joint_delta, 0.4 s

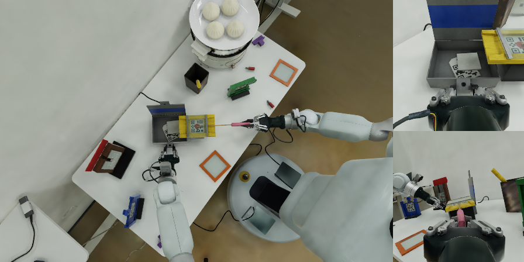R joints -85 56 13 88 40 26 -31, 392 -140 88, 77 63 -2, 61 -75 -26, 16. L joints -10 -47 86 -71 -76 3 13, 609 141 37, 45 -55 -70, -77 -64 0, 30. Camera 434 161 1176, 10 -13 -99, -80 -60 0

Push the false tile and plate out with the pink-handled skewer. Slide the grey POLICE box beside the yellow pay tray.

R440486544513516521463484 L500500500500500500500470
